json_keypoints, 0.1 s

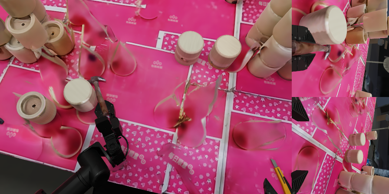R 267 -440 234, 75 33 -58, 39 -92 -2, 108. L 447 228 104, 74 47 -47, 53 -85 -2, 25. Camera 214 5 1021, 31 5 -95, 14 -99 0
{"right": {"points": [177.6, -479.9, 303.0, 242.0, -381.5, 234.7, 292.4, -498.9, 232.6]}, "left": {"points": [357.2, 171.5, 160.6, 458.4, 208.8, 103.4, 434.6, 247.1, 104.0]}}

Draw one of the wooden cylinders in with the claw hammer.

{"left": {"points": [344.1, 153.8, 163.5, 445.0, 189.8, 108.5, 436.6, 207.9, 108.6]}}
